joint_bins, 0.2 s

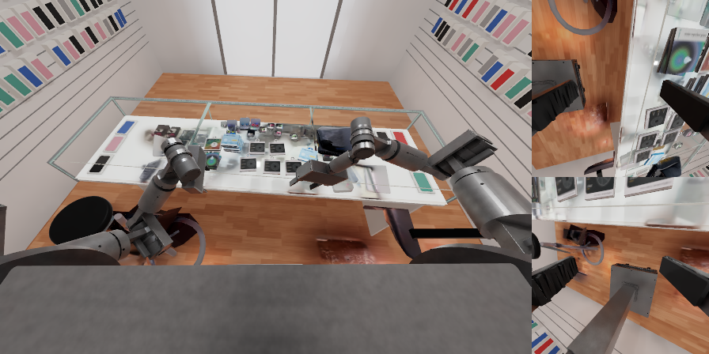R joints 166 -54 -161 -105 73 85 80, 465 -157 117, 17 42 -89, 8 -91 -41, 96. L joints 54 89 -52 -102 -7 127 -143, 500 261 103, 26 0 -97, 97 0 26, 96. Torso joints 259. Base. Head 0 56. Camera 64 1 768, 56 -1 -83, -1 -100 0

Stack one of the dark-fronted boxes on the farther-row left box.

128 128 128 128 128 128 128 253 128 128 128 128 128 128 128 253 128 136 129 128 128 128
